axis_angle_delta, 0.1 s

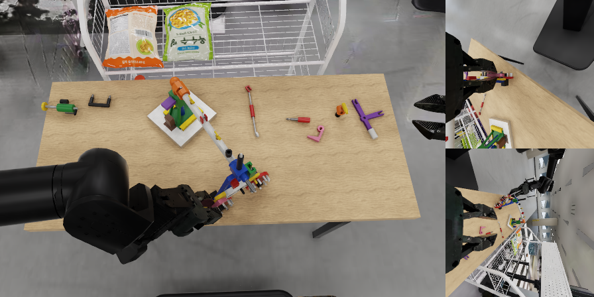R 473 -402 240, 33 91 -24, 94 -34 0, 37. L 324 25 104, 24 -39 -89, 85 53 -1, 7. Camera 157 10 846, 38 -2 -92, -3 -100 0

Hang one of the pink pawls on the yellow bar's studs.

right position: 0.0 0.0 0.0; gripper: 3.8
left gripper: 0.0
